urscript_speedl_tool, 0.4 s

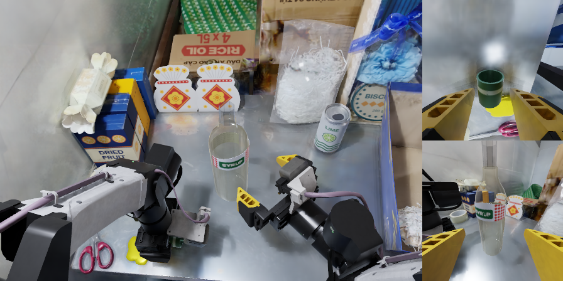R 54 539 302, -63 2 78, 78 0 63, 94. L -149 676 241, 1 100 -3, -11 -3 -99, 56. Camera 696, -6 81 59, 100 8 0

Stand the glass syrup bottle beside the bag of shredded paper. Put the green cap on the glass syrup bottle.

speedl(in_tool([-0.010, -0.043, 0.094, 0.01, -0.01, 0.00]), a=5) # right
rq_move(0) # right
speedl(in_tool([-0.006, -0.001, 0.000, 0.00, 0.70, -0.01]), a=5) # left
rq_move(102) # left
